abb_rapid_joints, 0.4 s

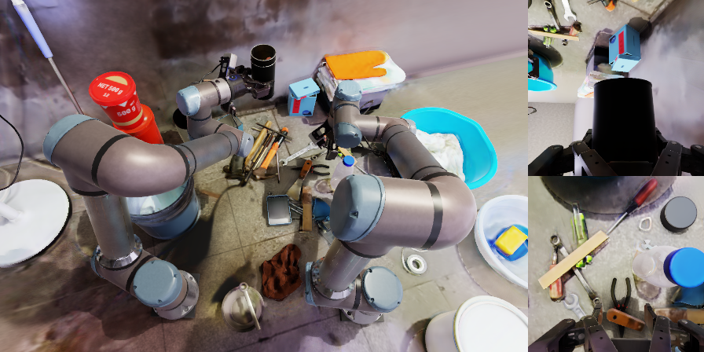R joints 85 -83 112 -119 -90 -92, 505 -219 141, 0 0 -100, -100 5 0, 60. L joints 65 -71 110 -205 -112 6, 654 30 362, 65 -72 -23, 74 67 1, 78. Camera -146 29 1061, 50 -1 -86, 2 -100 2
T_ROB_R: MoveAbsJ [84.6,-83.1,111.9,-118.7,-90.4,-91.8], vmax, fine, tool0;
T_ROB_R: g_MoveTo 60.5;
T_ROB_L: MoveAbsJ [64.5,-70.7,110.0,-204.5,-111.6,6.4], vmax, fine, tool0;
T_ROB_L: g_MoveTo 78.0;

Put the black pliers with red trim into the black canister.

T_ROB_R: MoveAbsJ [84.9,-77.4,117.1,-129.7,-90.4,-91.3], vmax, fine, tool0;
T_ROB_R: g_MoveTo 61.4;
T_ROB_L: g_MoveTo 37.2;
